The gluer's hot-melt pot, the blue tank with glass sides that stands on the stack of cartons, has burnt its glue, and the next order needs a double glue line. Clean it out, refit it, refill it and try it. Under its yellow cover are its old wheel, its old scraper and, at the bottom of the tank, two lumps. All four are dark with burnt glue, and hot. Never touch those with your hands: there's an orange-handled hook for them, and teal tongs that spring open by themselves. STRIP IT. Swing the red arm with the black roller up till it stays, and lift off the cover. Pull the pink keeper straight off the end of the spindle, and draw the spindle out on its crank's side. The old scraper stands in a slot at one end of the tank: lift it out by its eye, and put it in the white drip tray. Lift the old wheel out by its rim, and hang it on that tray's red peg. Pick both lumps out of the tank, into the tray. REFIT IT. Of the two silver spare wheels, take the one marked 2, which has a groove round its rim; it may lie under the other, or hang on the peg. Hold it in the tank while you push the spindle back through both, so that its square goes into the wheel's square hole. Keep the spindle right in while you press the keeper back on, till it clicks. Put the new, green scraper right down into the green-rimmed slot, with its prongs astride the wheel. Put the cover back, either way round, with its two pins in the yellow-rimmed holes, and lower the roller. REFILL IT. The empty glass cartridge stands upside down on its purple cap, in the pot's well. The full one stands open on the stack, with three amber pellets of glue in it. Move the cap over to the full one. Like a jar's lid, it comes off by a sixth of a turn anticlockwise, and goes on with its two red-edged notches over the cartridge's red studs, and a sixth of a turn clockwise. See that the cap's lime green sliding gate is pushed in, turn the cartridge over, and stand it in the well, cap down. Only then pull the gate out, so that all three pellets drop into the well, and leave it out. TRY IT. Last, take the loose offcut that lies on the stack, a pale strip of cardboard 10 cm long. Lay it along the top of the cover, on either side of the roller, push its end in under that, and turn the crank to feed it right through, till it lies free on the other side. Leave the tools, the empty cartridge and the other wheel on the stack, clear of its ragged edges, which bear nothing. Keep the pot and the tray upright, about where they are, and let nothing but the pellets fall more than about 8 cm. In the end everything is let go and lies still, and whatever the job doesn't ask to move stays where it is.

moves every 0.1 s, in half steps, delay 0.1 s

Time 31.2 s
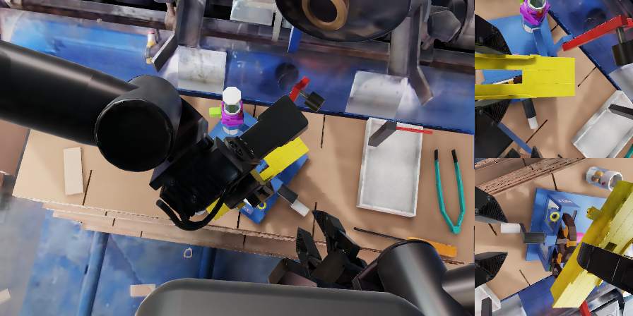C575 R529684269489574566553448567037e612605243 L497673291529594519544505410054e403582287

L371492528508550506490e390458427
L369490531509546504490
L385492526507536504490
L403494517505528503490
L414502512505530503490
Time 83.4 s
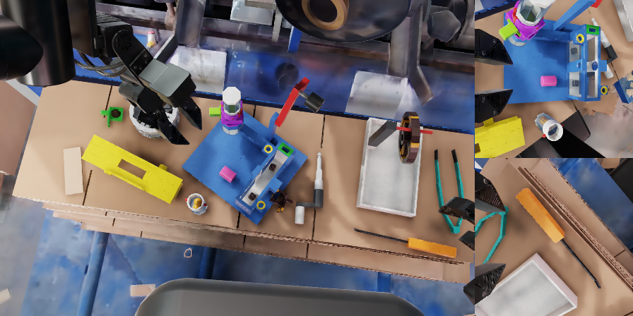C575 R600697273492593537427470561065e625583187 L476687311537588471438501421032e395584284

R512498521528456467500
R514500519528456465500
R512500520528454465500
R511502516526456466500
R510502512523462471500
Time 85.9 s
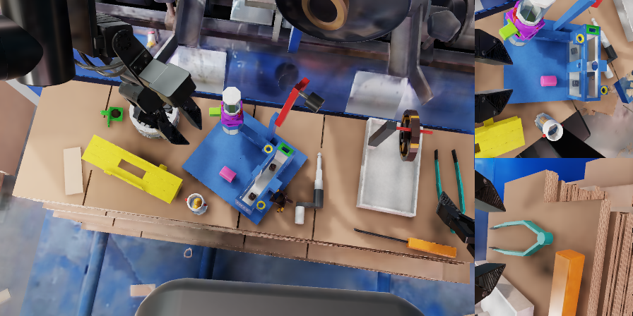C575 R607706284501573568400500501065e626587194 L476687311537588471438501421032e395584284

R499520496
R499508498
hold
hold
hold
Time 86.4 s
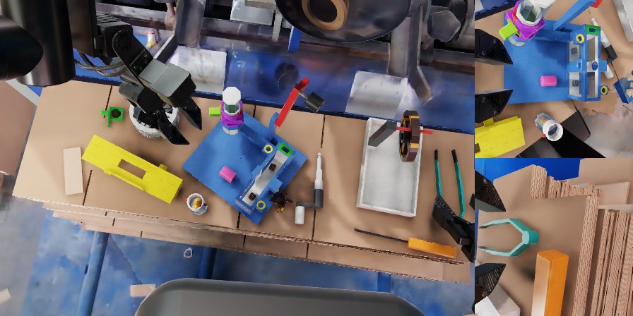C575 R607708284501574567400501501065e627588197 L476687311537588471438501421032e395584284

hold
hold
hold
hold
hold
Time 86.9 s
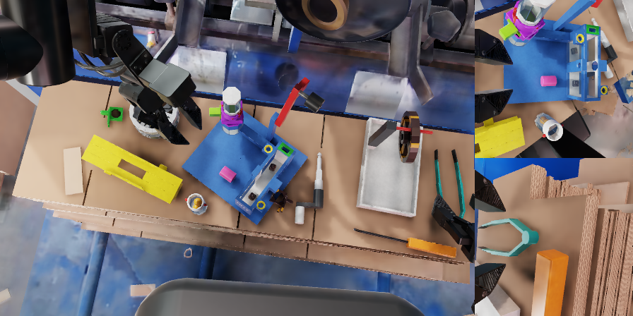C575 R607708284501574567400500501065e627588197 L476687311537588471438501421032e395584284

hold
hold
hold
hold
hold
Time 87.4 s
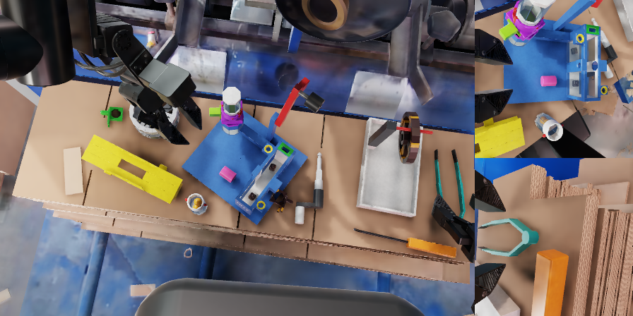C575 R607708284501574567400500501065e627588197 L476687311537588471438501421032e395584284

hold
hold
hold
hold
hold
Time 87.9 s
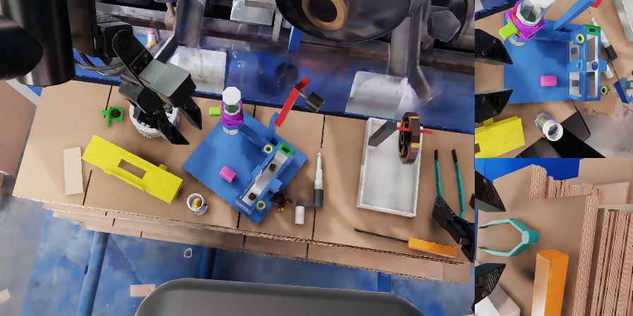C575 R607708284501574567400500501065e627588197 L476687311537588471438501421032e395584284

hold
hold
hold
hold
hold
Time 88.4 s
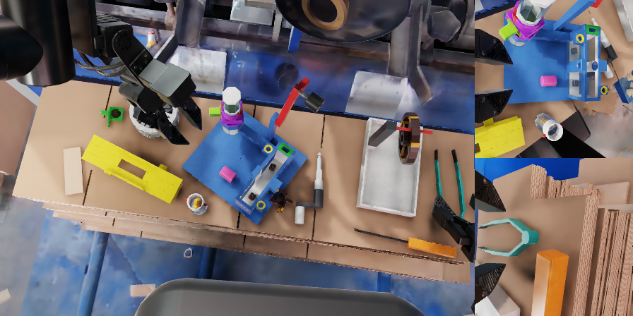C575 R607708284501574567400500501065e627588197 L476687311537588471438501421032e395584284

hold
hold
hold
hold
R500500500500502500475
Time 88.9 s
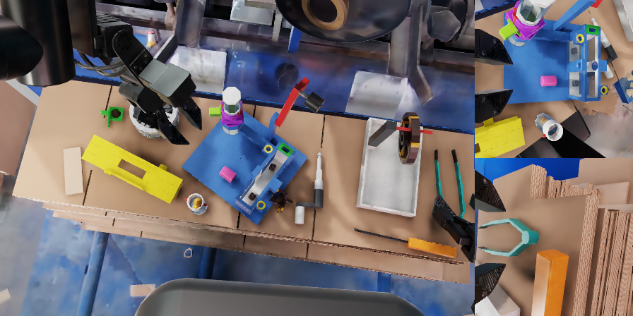C575 R607708284501574567400500501065e627588197 L476687311537588471438501421032e395584284

R500500500500502500475
R498500499500500500481
R498500499500500500492
R499480498
R499460498
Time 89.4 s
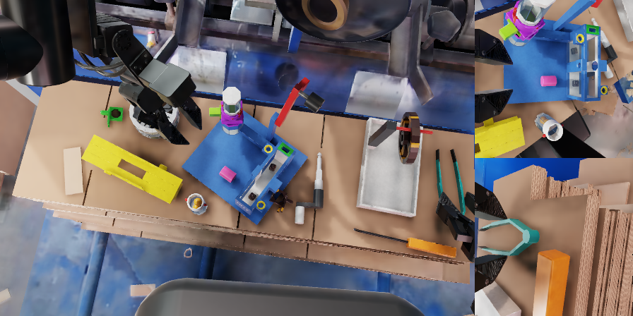C575 R606707283502575567400501502045e626587194 L476687311537588471438501421032e395584284

R500430506501502502500
R497412511501504504506
R482394518495520518500
R465386516488534532500
R454374528488538539500
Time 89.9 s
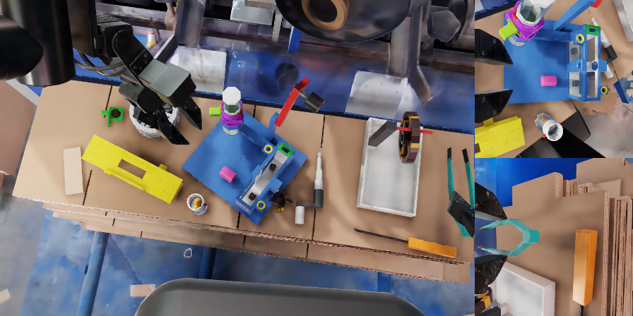C575 R600685282499581558404483521044e624582182 L476687311537588471438501421032e395584284

R453378526485542542500
R454378528484544540500
R455382523482544540500
R454384521483542542500
R454386521483542542500
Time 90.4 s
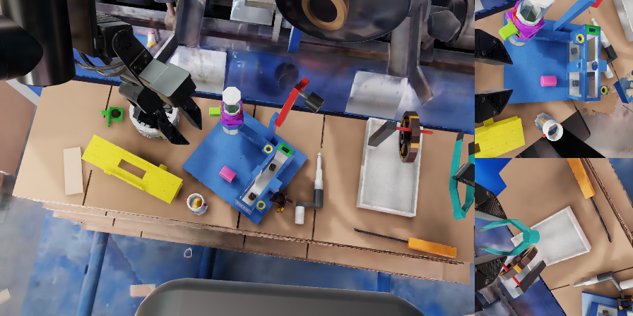C575 R586656285484589543435457563044e623580180 L476687311537588471438501421032e395584284

R449392519483544542500
R444400516480544541500
R424430511480542541500
R407456508483542542500
R387492499482540540500
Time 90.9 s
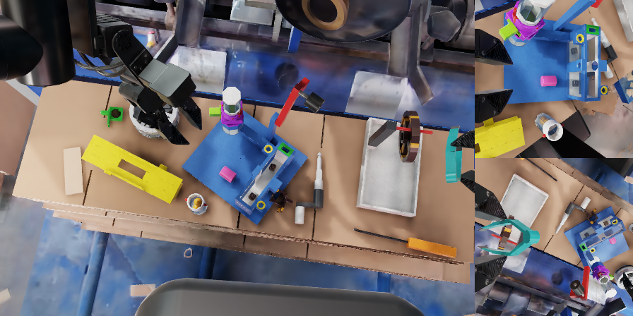C575 R567639287465586537488456589044e625580186 L476687311537588471438501421032e395584284

R381518496482540538500
R374538488481534537500
R380546486484530532500
R382550486484530532500
R382552486483530530500
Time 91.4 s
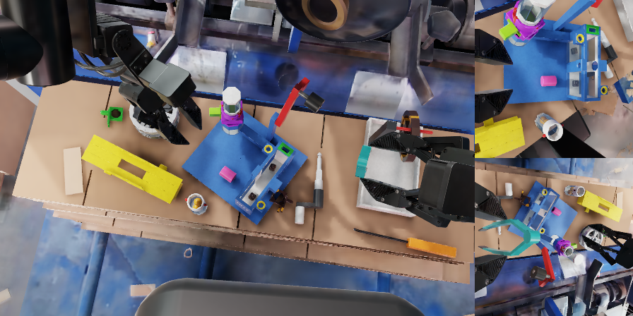C575 R535648286450576541533473591044e626582205 L476687311537588471438501421032e395584284

R384554485482530530500
R384554485482530532500
R400550485483526528500
R414548481484520523500e475530586
R436536487488516518500e476526563
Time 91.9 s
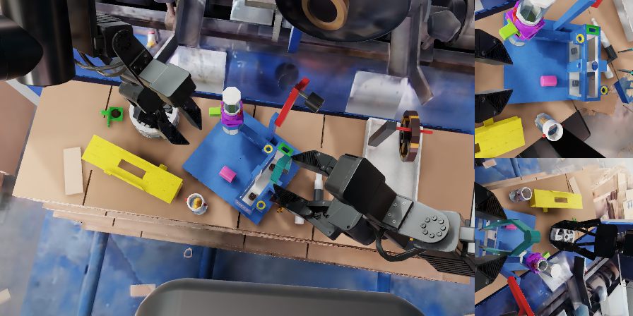C575 R509659285442568546559495581044e624586227 L476687311537588471438501421032e395584284

R455530488491512511500
R477514494495506505500
R492506494
hold
hold
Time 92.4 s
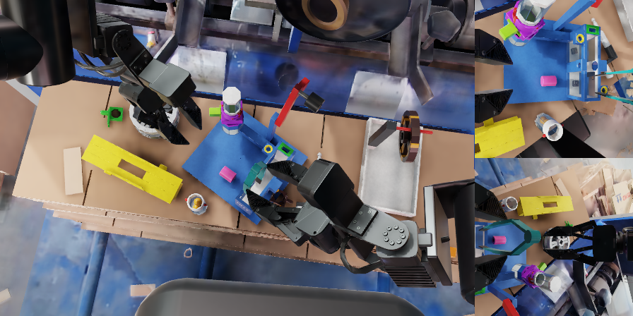C575 R505661284442567546562500579044e621590234 L476687311537588471438501421032e395584284

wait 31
R503518497
R507534496501500498500
R506562492
R501576496
R502576491
R501566489
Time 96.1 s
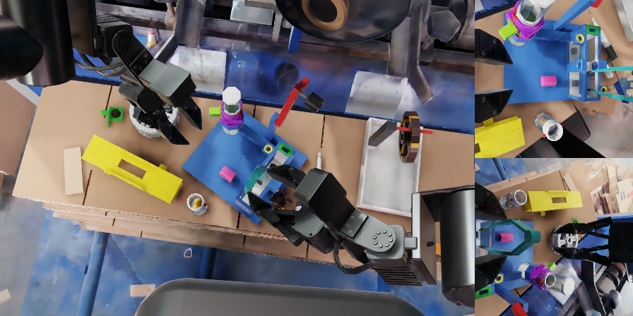C575 R506676284442567547562498579044e619595235 L476687311537588471438501421032e395584284

R500550492
R500540494
R499520496
R499508496
hold
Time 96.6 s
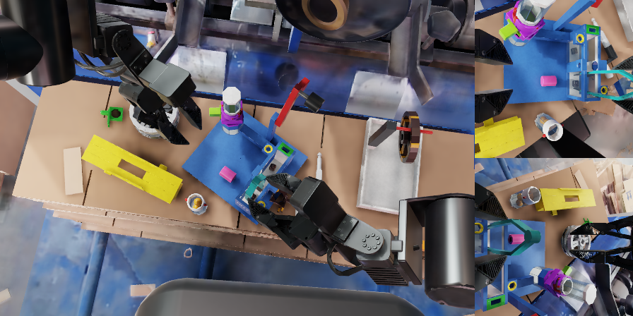C575 R506682283442567546562499579044e618599235 L476687311537588471438501421032e395584284

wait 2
R499500498500500500490
hold
R500500500500500500482
R500500500500500500485
R500500500500500500486
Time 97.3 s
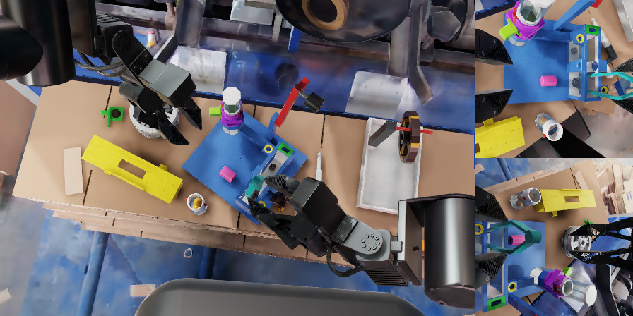C575 R506682283442567546562499579039e618598235 L476687311537588471438501421032e395584284

R500500500500500500486
R500500500500500500486
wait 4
R500478500
R500458500
R500430506
R502416506
R500416508
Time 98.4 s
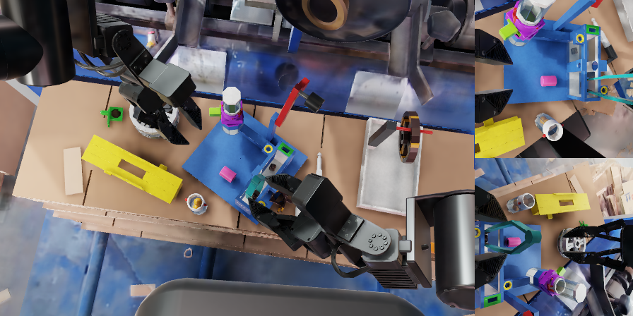C575 R506669282442568545562500579039e621593233 L476687311537588471438501421032e395584284

R500426508
R517450508504496499490
R533472507504494499490
R568494504504490499490
R591506499504486499490
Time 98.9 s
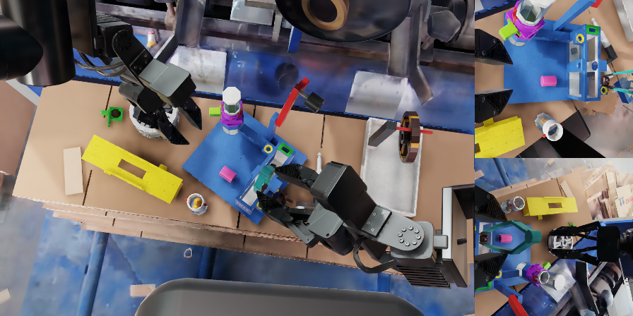C575 R514661282438567542554498584039e624586219 L476687311537588471438501421032e395584284

R620516499503488497490
R631516500503484497490
R637520501503486497490
R636520503503486497490
R635522499501484498490
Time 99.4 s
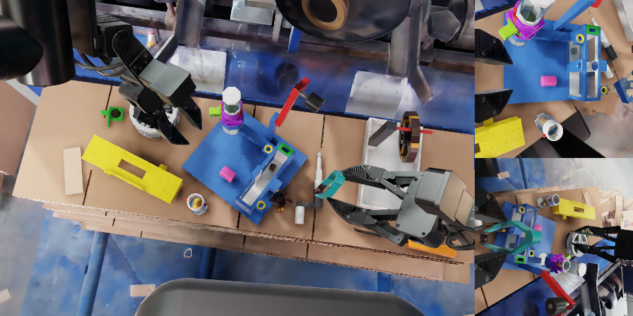C575 R546665280432566532538494592039e627584194 L476687311537588471438501421032e395584284

R637520499503484497490
R637522499503484497490
R634522497503484497490
R616532498503486495490
R598540499501488496490
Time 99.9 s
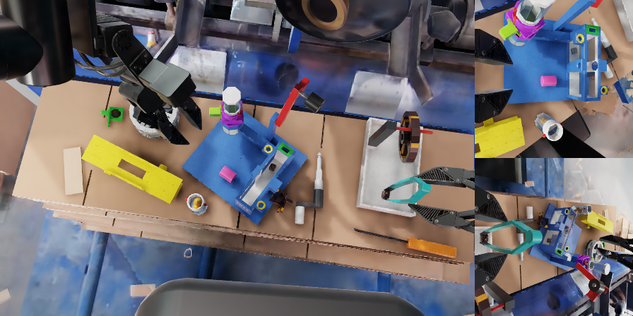C575 R574669279430567524523489597039e626584192 L476687311537588471438501421032e395584284

R554550499499492498490
R523558500
R503552495
R503544495
R501524498
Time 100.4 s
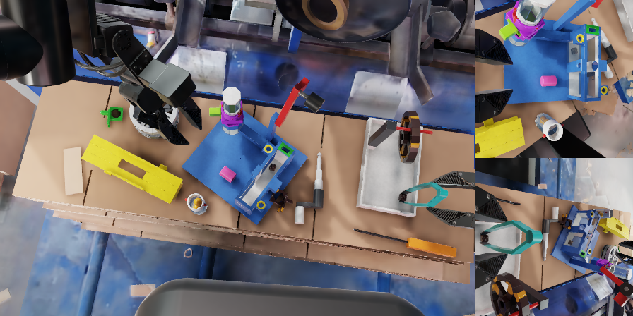C575 R581681279429567522519489597039e627586200 L476687311537588471438501421032e395584284

R501508498
hold
hold
R502500501500500500509
hold
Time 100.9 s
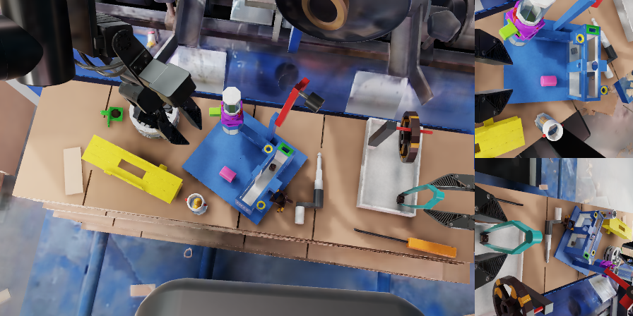C575 R581682279429567521519489598040e627587202 L476687311537588471438501421032e395584284

hold
hold
hold
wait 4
R500480500500502500509
R500460500
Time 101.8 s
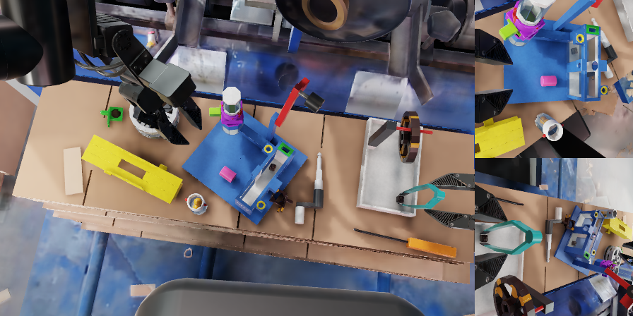C575 R582680278429568521520491598041e627586199 L476687311537588471438501421032e395584284

R477436508502504501500
R457424516504508501500
R417440523504514501500
R390464529504520499500
R374474525504520501500
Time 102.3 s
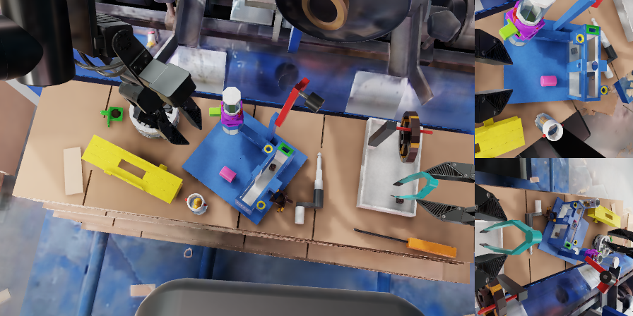C575 R567669283433568530531489594042e626584193 L476687311537588471438501421032e395584284

R374476523504520501500
R373480521502520499500
R371478522504518499500
R371478522504518499500
R373478521504516499500
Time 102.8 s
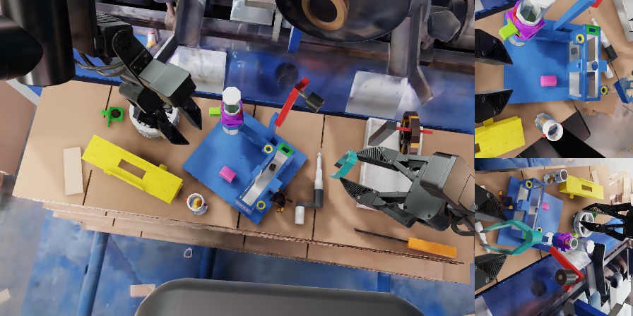C575 R537665291443568546553487584042e626585204 L476687311537588471438501421032e395584284

R388480515504512499500
R402484513504510499500
R432490509502508499500
R454494505501504502500
R480498504
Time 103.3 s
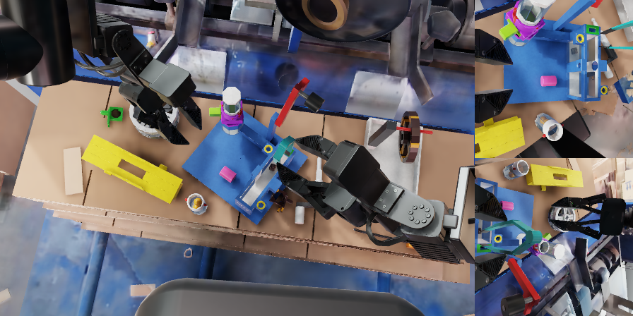C575 R515662295448567553561486578042e623586229 L476687311537588471438501421032e395584284

R494498502e496492514
Re498490507
R501498504
hold
hold
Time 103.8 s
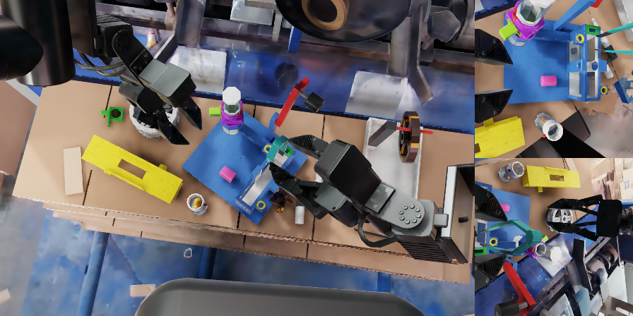C575 R515662295448567553561486578042e622586231 L476687311537588471438501421032e395584284

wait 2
R501518504498500501500
R502536506497498503500
R506560507490498509500
R510576507483500513500
R512574507484502509500
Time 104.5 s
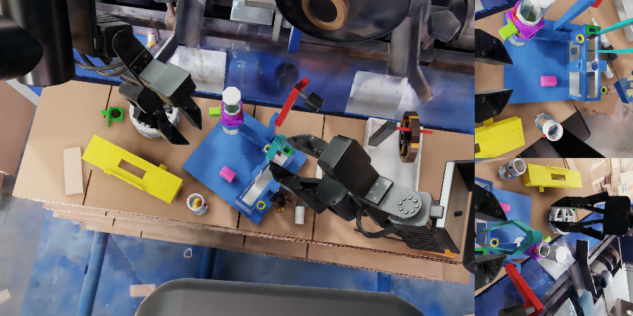C575 R516671297443566549561494579042e622589232 L476687311537588471438501421032e395584284

R509562504489502505500
R502544501495500504500
R504538499
R501520498
R501510498
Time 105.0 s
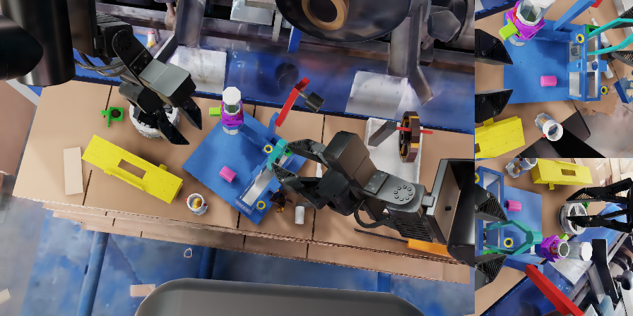C575 R517682298442567546562500579042e620593234 L476687311537588471438501421032e395584284

hold
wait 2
R500500500498500501490
hold
R500498500500500500484
R498498501500500500486
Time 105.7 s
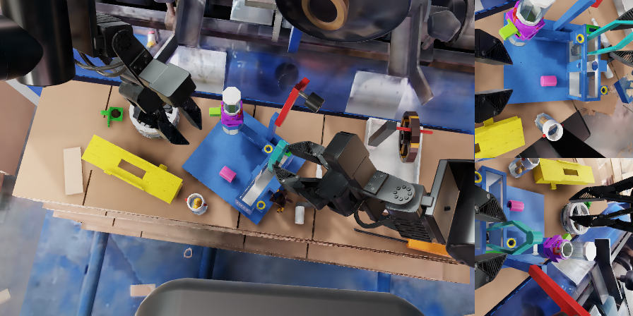C575 R517682298442567546562500578040e620593234 L476687311537588471438501421032e395584284

R498498501500500500486
R500498500500500500486
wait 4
R497482497502500499490
R496464495505500496490
R493438496509498495490
R492422494510498493490
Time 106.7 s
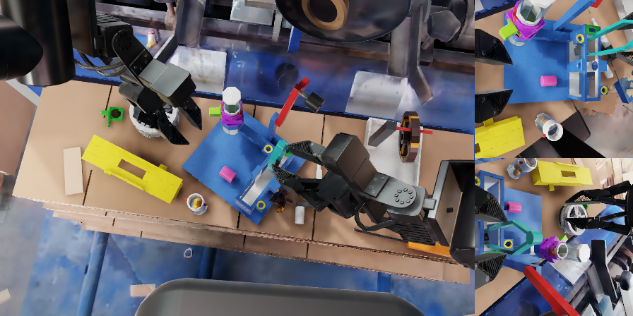C575 R516674296444568548562495579040e621590232 L476687311537588471438501421032e395584284

R491422496512500492490
R491428496513500494490
R504450493507496496490
R517466493505494496490
R543490492504490499490
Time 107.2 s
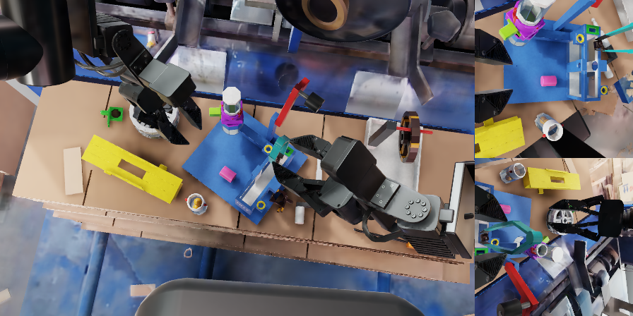C575 R517661295446567551560487579040e624585225 L476687311537588471438501421032e395584284

R563504486500484500490
R596520481496482499490
R613522480498478501490
R625526479498478501490
R624528477496478501490
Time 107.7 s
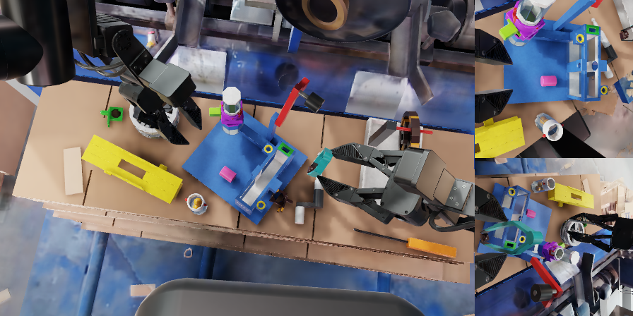C575 R542664288434566535537489592040e627584203 L476687311537588471438501421032e395584284

R622530476496478499490
R622530476496476499490
R599538482498482499490
R578550488498488499490
R538556487496492499490
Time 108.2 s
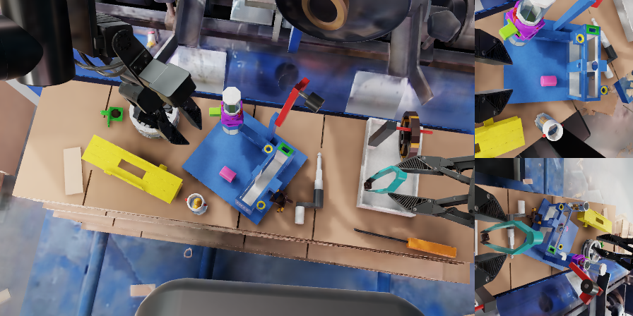C575 R564671283428566522521490597040e627585198 L476687311537588471438501421032e395584284

R517562493
R500552494
R500544494
R500524494
R502510493
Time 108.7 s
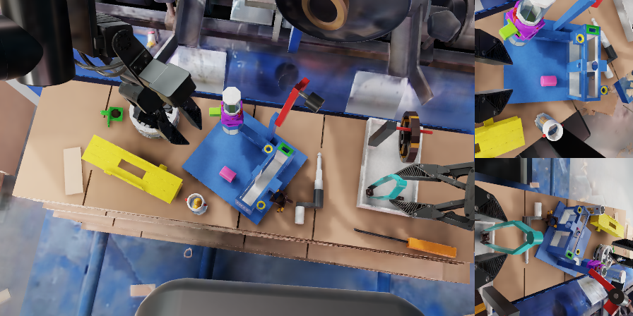C575 R566682283429567521520491598040e627586204 L476687311537588471438501421032e395584284

R501504498
R501504498
R501504496
R501504496
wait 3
R500500500500500500509
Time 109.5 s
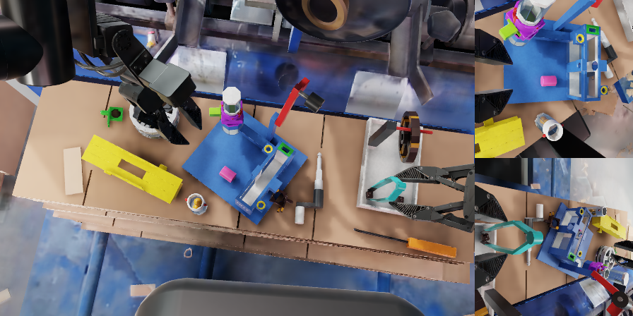C575 R566682282429567520520491598040e627587205 L476687311537588471438501421032e395584284

hold
hold
hold
hold
hold
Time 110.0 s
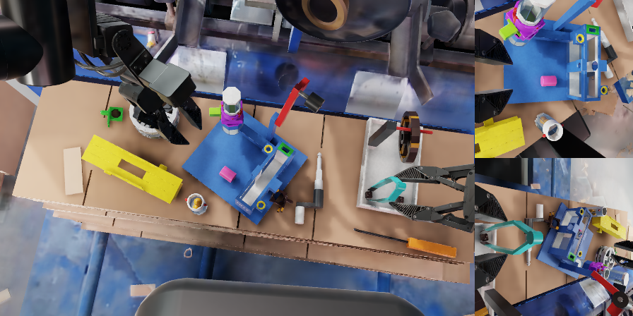C575 R566682282429567520520491598041e627586203 L476687311537588471438501421032e395584284

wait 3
R500482500500500500509
R500464500
R485438504502502501500
R468424505501504502500
R428444502499508502500
R394470501497514503500
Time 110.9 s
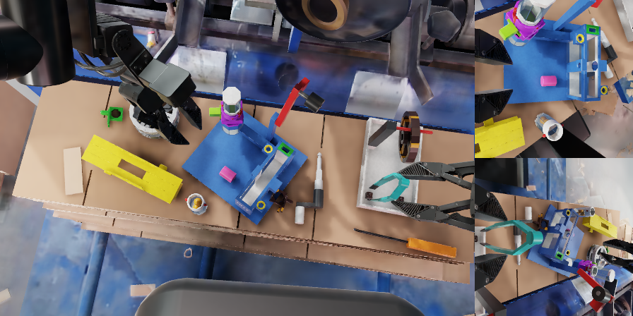C575 R557670283430568524526494596042e627585199 L476687311537588471438501421032e395584284

R377482491495512505500
R376484489495510504500
R382490488493510504500
R386492487493510504500
R426522490494506502500
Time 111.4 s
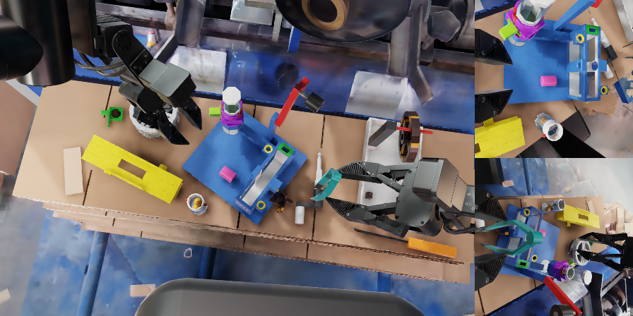C575 R529669282431567529539499592042e627586207 L476687311537588471438501421032e395584284

R459548489
R490552493
R496540493
R499520498
R499508496
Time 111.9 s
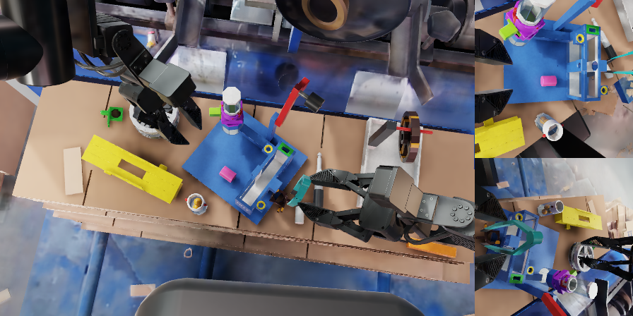C575 R526677281431567528538500592042e626587215 L476687311537588471438501421032e395584284

hold
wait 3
R499508502
R497516503504500499500
R499524502
R499528496
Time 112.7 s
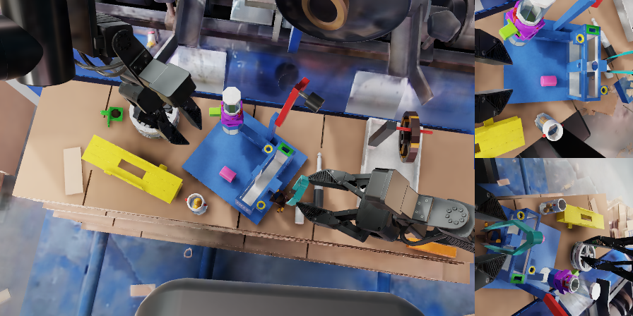C575 R525680281431566530538498592042e626589217 L476687311537588471438501421032e395584284

R501528498
R503530497
R507526494
R506516492
R505510495
